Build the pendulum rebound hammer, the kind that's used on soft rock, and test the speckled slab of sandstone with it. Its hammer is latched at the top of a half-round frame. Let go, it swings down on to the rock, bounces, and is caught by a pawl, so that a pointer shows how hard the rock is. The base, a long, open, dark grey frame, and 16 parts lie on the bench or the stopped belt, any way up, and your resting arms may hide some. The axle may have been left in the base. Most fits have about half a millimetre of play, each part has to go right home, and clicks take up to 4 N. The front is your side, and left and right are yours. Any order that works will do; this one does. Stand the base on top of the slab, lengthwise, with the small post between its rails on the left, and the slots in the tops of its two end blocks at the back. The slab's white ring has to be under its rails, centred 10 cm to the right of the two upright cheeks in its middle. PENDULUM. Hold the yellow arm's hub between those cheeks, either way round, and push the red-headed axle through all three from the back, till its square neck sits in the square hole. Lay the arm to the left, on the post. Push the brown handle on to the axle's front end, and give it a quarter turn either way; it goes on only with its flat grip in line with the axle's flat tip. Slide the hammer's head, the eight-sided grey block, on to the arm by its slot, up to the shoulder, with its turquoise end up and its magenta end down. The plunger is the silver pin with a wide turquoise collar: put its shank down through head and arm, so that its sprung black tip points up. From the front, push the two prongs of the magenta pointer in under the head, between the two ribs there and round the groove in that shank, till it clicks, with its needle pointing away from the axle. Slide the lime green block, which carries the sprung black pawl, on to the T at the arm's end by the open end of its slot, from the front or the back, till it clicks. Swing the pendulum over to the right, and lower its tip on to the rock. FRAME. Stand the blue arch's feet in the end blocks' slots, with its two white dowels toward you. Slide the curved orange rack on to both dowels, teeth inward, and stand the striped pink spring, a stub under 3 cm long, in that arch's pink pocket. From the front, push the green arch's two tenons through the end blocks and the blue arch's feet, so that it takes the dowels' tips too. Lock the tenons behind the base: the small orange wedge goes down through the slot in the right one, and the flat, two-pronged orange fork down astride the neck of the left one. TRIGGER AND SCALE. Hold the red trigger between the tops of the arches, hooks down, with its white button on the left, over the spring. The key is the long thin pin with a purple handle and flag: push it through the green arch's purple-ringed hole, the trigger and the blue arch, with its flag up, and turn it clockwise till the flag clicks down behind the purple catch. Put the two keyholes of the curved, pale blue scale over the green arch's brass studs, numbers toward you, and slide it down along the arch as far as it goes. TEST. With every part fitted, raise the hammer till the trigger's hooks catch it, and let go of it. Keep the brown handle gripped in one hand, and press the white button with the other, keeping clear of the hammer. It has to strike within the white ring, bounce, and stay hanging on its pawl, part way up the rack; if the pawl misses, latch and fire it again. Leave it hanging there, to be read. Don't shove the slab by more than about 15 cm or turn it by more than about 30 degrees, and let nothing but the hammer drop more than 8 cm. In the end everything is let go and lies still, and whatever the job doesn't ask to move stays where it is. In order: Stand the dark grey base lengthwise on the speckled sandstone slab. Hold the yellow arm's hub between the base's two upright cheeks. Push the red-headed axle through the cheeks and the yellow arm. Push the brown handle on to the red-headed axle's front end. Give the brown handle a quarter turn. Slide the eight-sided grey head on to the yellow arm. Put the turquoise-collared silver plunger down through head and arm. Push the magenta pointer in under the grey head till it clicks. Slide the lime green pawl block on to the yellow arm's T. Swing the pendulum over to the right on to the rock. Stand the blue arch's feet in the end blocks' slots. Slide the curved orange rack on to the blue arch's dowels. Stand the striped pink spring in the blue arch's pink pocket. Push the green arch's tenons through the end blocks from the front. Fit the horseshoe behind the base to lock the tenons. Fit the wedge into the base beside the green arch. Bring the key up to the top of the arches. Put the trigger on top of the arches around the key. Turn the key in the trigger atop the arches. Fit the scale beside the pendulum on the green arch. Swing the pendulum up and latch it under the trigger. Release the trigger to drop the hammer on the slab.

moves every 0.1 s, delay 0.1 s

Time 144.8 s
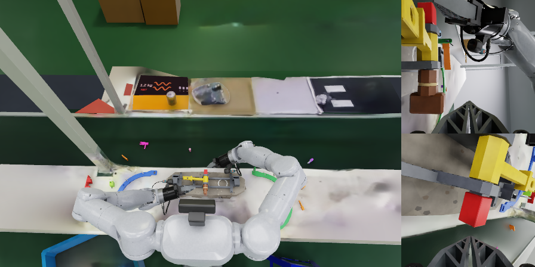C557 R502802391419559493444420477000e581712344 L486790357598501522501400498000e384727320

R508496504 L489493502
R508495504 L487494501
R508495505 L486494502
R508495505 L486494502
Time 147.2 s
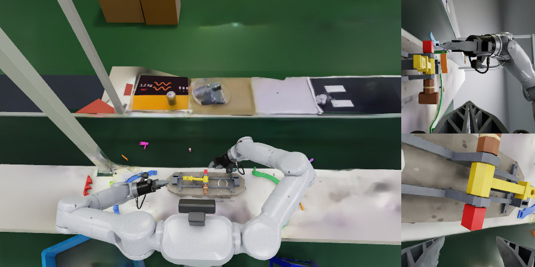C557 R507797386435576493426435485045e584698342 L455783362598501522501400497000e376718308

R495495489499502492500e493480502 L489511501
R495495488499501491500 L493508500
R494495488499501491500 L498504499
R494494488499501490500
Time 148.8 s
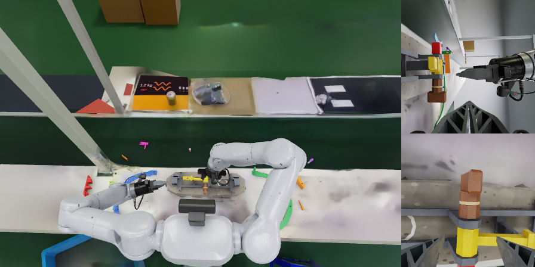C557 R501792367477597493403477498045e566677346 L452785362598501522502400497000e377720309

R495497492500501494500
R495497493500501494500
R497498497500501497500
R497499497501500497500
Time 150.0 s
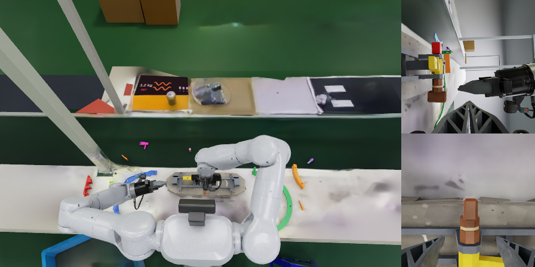C557 R499792360497600493400497504045e553674348 L452785362598501522502400498000e377720308

R498504499501501498500
R499504498
R499504498500500498500
R499504498500500498500
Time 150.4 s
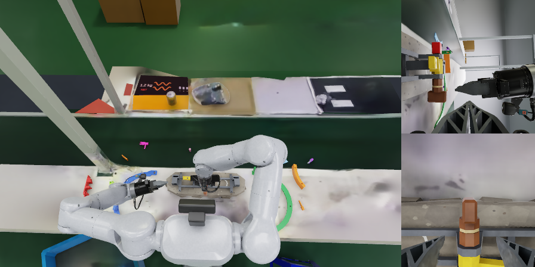C557 R499794360499600494400500504045e551675349 L452785362598501522502400498000e377720308

R498505499500501497500
R498503500
R498501500e502504501
Re504503501
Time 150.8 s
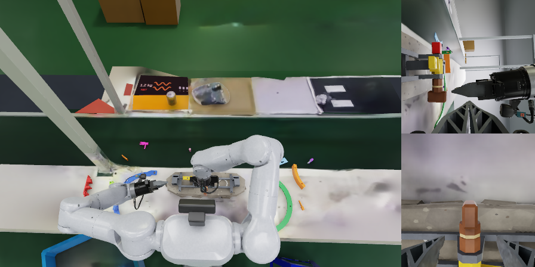C557 R498795359503600494400503504045e549676349 L452785362598501522502400498000e377720308

hold
hold
hold
R501504502501501501486
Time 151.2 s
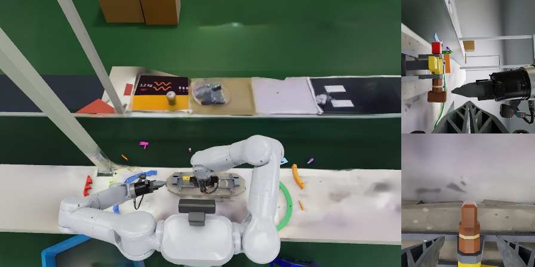C557 R498795359502600493400503505045e549677350 L452785362598501522502400498000e377720308

R503509502501502501486
R505510501500502501492
R504510500
R503510501501502500500
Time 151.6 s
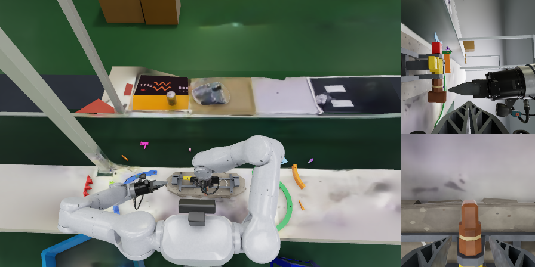C557 R499799360500600494400501507032e550678350 L452785362598501522502400498000e377720308

R502510501
R502509500
R501509500501501500500
R501508500
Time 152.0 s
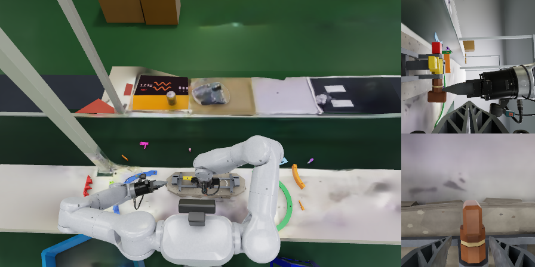C557 R499802360500600496400500509032e550680351 L452785362598501522502400498000e377720308

R501507499
R501506499
R501506500
R501506501
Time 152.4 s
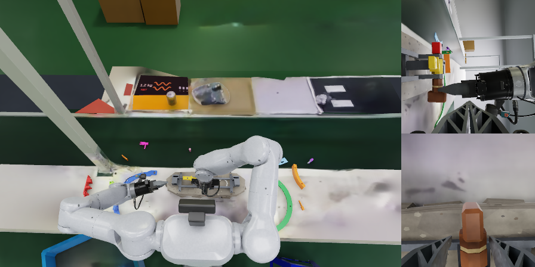C557 R499804360500600496400500509032e550682352 L452785362598501522502400498000e377720308

R501506501
R501506500
R501506500
R500505500
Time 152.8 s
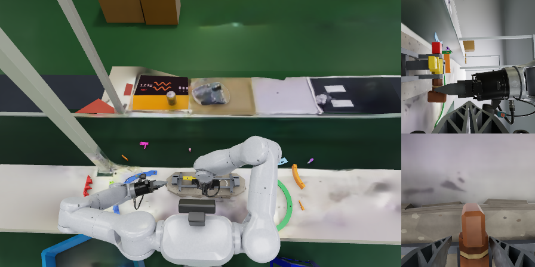C557 R500806360500600496400500509032e549683352 L452785362598501522502400498000e377720308

R500505500
R501505500
R501505501
R501506501
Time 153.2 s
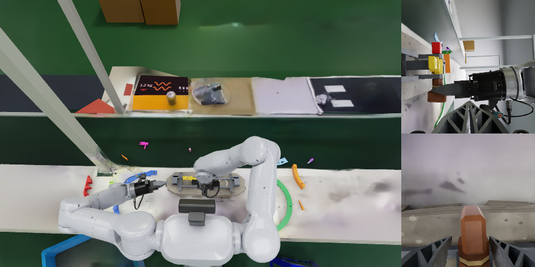C557 R500808360500600496400500509032e549684353 L452785362598501522502400498000e377720308

R500504500
R501502500500500500467
R500501501500500500467
R502501500500500500477
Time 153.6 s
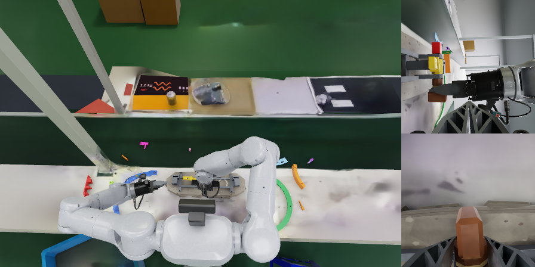C557 R499809360499600496400500509024e548685353 L452785362598501522502400498000e377720308

R502501500500500500477
R502500500500500500477
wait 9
R500501500500500500514
R500501500500500500511
R500500500500500500509
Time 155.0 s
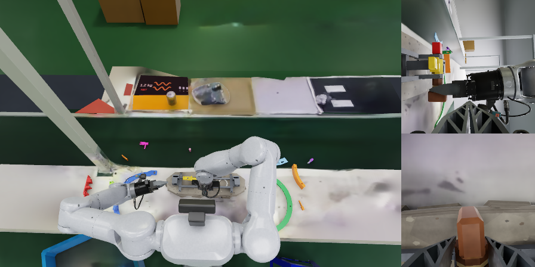C557 R501809360500600496400500509034e549685353 L452785362598501522502400498000e377720308

R496499500
R496499500
R497499500
R498494500
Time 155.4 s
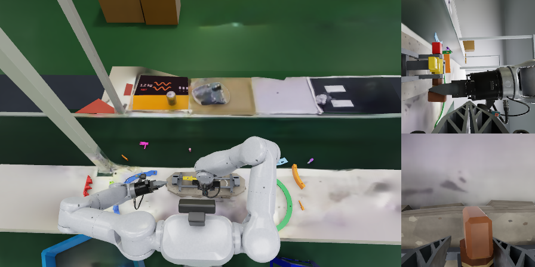C557 R500809360500600496400500509034e549684353 L452785362598501522502400498000e377720308

R499488500
R499484501
R499484502
R500486502
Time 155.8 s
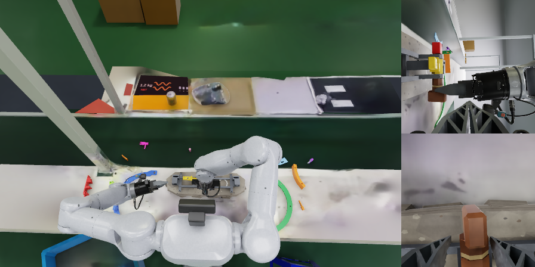C557 R500804360499600496400500509034e550682352 L452785362598501522502400498000e377720308

R500486502
R500485501
R499484502
R500484502
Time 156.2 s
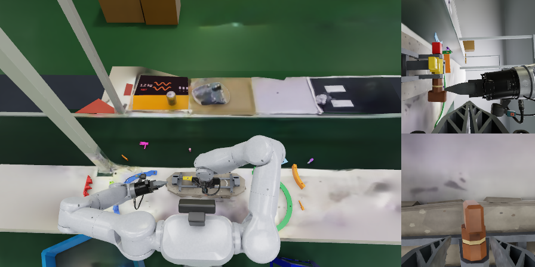C557 R500799360499600496400500509034e552678350 L452785362598501522502400498000e377720308

R500486502
R500492501
R500497501
hold
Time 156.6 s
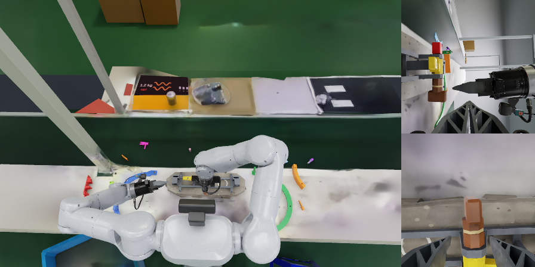C557 R500795360499600496400500509034e552676349 L452785362598501522502400498000e377720308

hold
R498505500500503500500
R497510499500506500500
R497510498500505500500
R499510498500504499500
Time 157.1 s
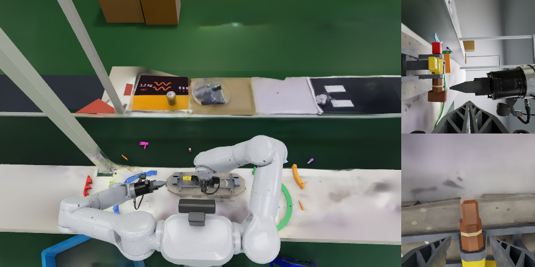C557 R499798360499600496401499515034e552678350 L452785362598501522502400498000e377720308

R499511500500504499500
R499511499500504500500
R499510499500504500500
R500509499499504500500
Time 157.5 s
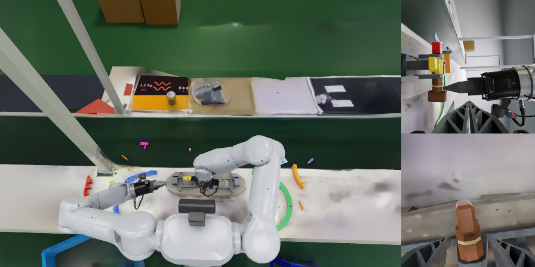C557 R498801360499600497402499521034e551680351 L452785362598501522502400498000e377720308

R500508499500503500500
R500507500500502499500
R500506499
R500506500
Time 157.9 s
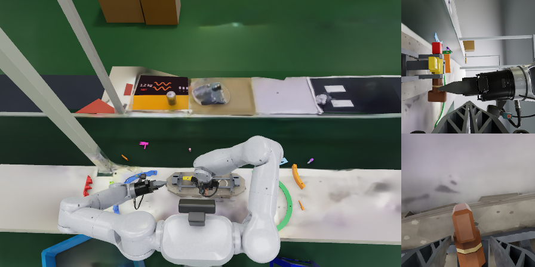C557 R498804360499600496403500524034e550682352 L452785362598501522502400498000e377720308

R501506500
R501506500
R500506500
R500506500
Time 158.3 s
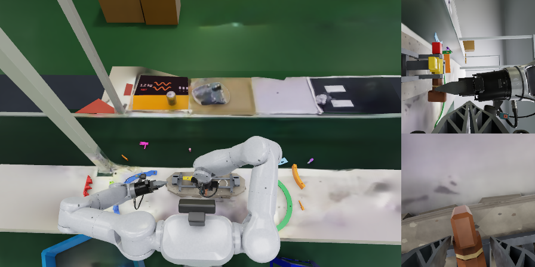C557 R498806360499600496403500524034e550684352 L452785362598501522502400498000e377720308

R500506500
R501506500
R501506500
R501506500
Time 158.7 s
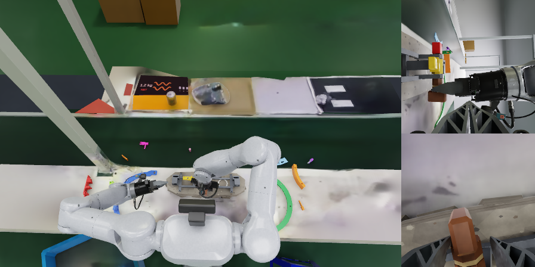C557 R498808359499600496403500524034e549685353 L452785362598501522502400498000e377720308

R500506500
R500504500
R500502500500500500466
R500501501500500500466
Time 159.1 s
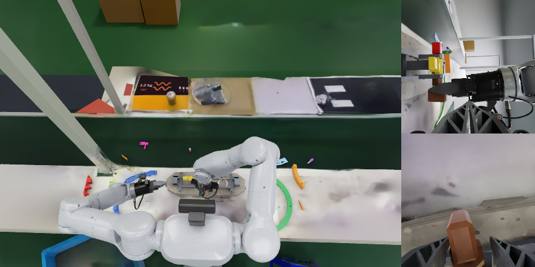C557 R499809359499600496403500524024e549686353 L452785362598501522502400498000e377720308

R499501501501500500476
R499501501501500500476
R499500501500500501476
hold
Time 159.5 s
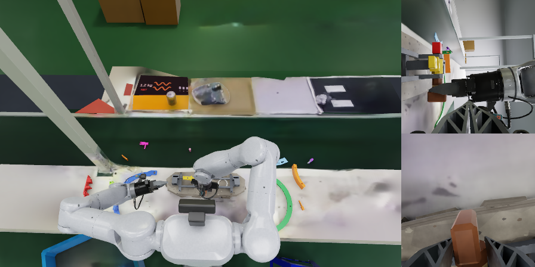C557 R499809359499600496403500524024e549686353 L452785362598501522502400498000e377720308

hold
hold
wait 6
R500500501501500500514
R500500501501500500510
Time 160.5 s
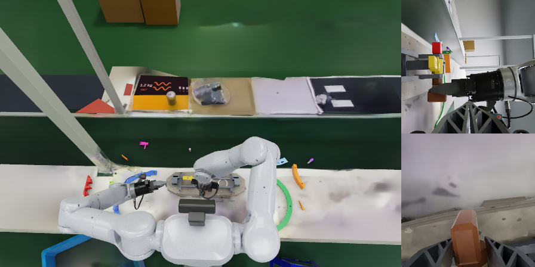C557 R499809359499600496403500524025e549686353 L452785362598501522502400498000e377720308

R500500501500500500508
hold
hold
hold
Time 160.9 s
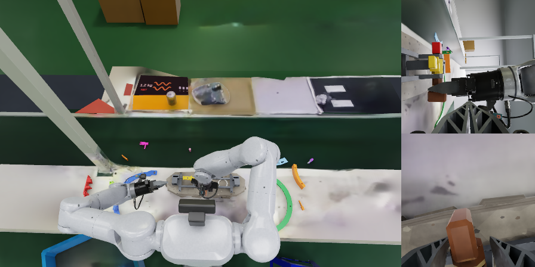C557 R498809360499600496403500524033e549685353 L452785362598501522502400498000e377720308

R500494500
R500488500
R499484501
R500484501
R500487501
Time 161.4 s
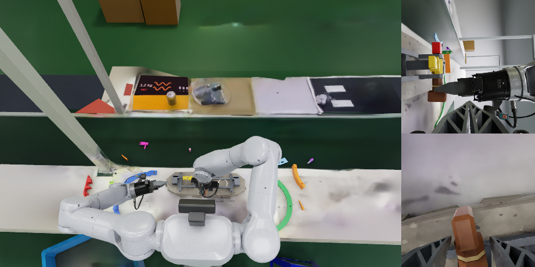C557 R499804360499600496403500524033e550683352 L452785362598501522502400498000e377720308

R499486501
R499485501
R499484502
R500484502
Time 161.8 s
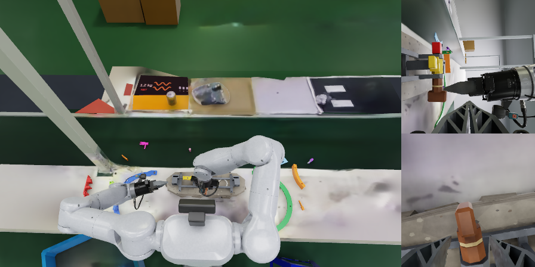C557 R499799360499600496403500524033e551679350 L452785362598501522502400498000e377720308

R500486502
R500492501
R499497500
hold
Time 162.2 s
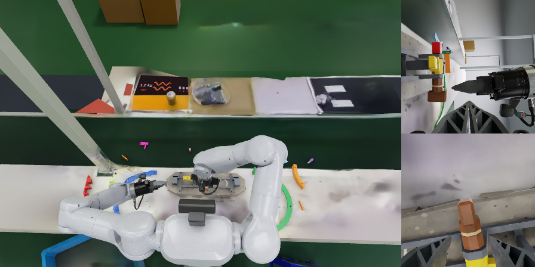C557 R499796360499600496403500524033e553677349 L452785362598501522502400498000e377720308

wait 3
R501496501501500504500 L499501502503501503500
R502493501502499507500 L498501503506502506500
R505494502503498512500 L502500507510504509500
R507498501504497515500 L507501509513506511500
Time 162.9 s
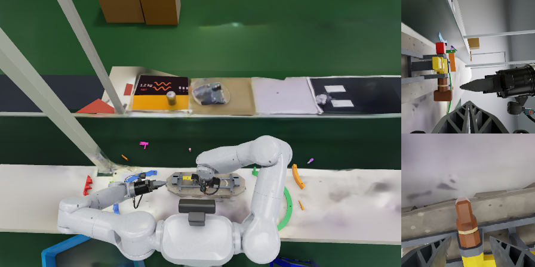C557 R498794360489599499403489521033e559676347 L452787363598508519510401490000e377719309

R509501500504498514500 L511499511512506509500
R509502500503499512500 L512499511510506507500
R508503500503499511500 L513500509509506506500
R508503500503499511500 L513500509509506506500
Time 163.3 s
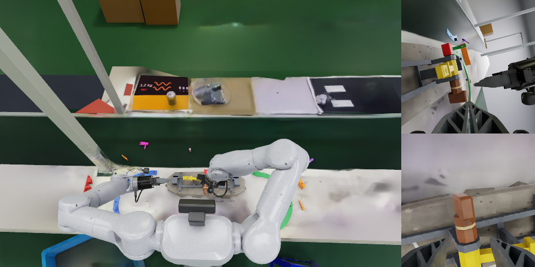C557 R501794361470595504406470516033e572677343 L456788366598518512520406474000e377718310

R508504499503499511500 L513501509510506507500
R508505499503499510500 L513500510510506506500
R508505498503499510500 L513499510509506506500
R507505499503499511500 L513500510509506506500
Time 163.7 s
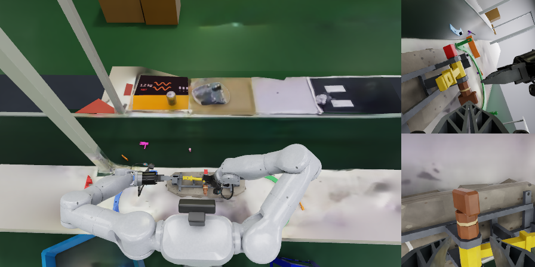C557 R503795362456589509411455510033e581681339 L460789370596527507527412461000e378718314

R507506499502500511500 L513500509509507506500
R506506499503500511500 L513500509509507506500
R504506500504499511500 L513500510509507505500
R504507500503499510500 L513500509508507505500
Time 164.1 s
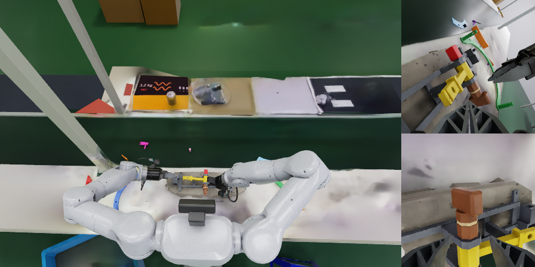C557 R504796362441580512420440505033e588686335 L465790373594534501530420448000e380718318

R502508501502500507500 L513501510508508505500
R500509501501501505500 L513500510509508505500
R498509501502500505500 L513500510509508505500e507505511
R499506500 L513501510508508505500e508505511
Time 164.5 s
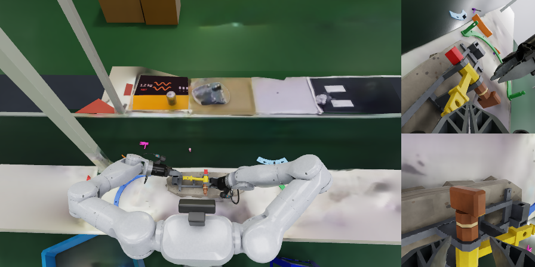C557 R503799362434574515426433502033e591690334 L470791376590543495529430435000e383719323

R501504499 L513501510507508505500
R501502500 L513502509508508505500
L513500510508508504500
L513501509508509504500
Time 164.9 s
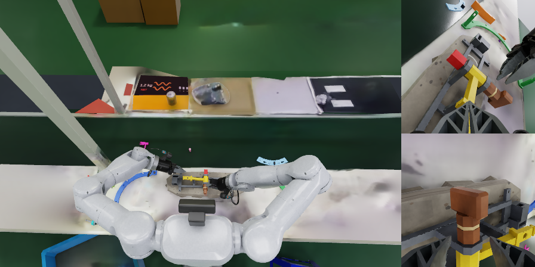C557 R503799362433573515426433502033e591691334 L474792380586550490526439425000e387720329

L513500509508509504500
L513501509507509504500
L513501509507510504500
L512501508507510504500
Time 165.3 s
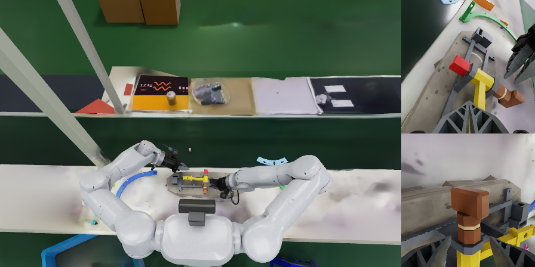C557 R503800362433573515426433502033e591691334 L479793383581556484519449416000e392719335

L513501508507510504500
L513502509507510504500
L513501509506510504500
L512502508506510503500
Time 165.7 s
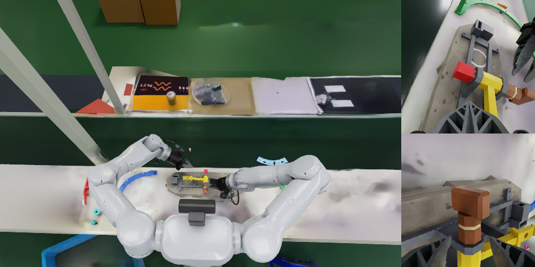C557 R503800362434573515426433502033e591691334 L483794386575563479510458410000e398719341

L512502508506511503500
L512502508506510503500
L509500506504506502500
L507501504503506502500
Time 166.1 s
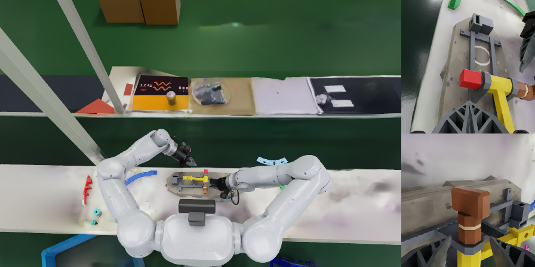C557 R503800362434573515426433502033e591691334 L488794389570567475500465406000e405718347

L506502505503507502500
L509501506504508502500
L508501505504507502500
L507501503503505502500e511503505
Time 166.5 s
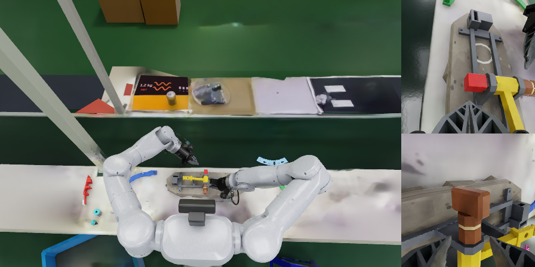C557 R503800362434573515426433502033e591691334 L490795391565571472491470405000e411718350

L505501503502505502500e510504504
L507501503502505501500
L507502503502505500500
L506501501502505501500
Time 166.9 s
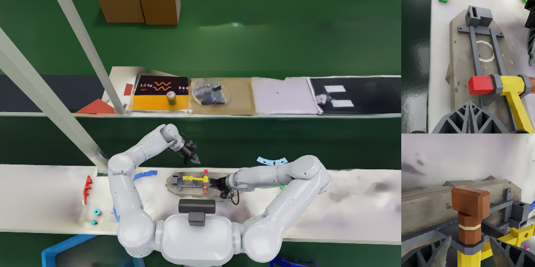C557 R503800362434573515426433502033e591691334 L492795393562573470485473405000e415718352

L504502501502505501500
L505501502502505501500
L504502503502504501500
L503501501501503501500
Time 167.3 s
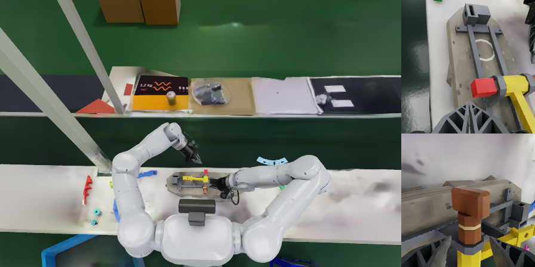C557 R503800362434573515426433502033e591691334 L494796393559574468480475405000e418719353

L503502500500503501500
L504502501501503501500
L505503501501503501500
L504503501501504501500
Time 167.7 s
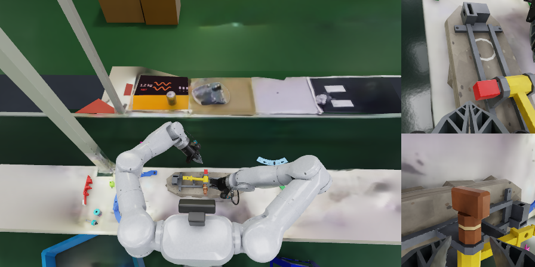C557 R503800362434573515426433502033e591691334 L495797394557576467477476406000e422719355

L504503501501504501500
L504503500501503501500
L502502499
hold
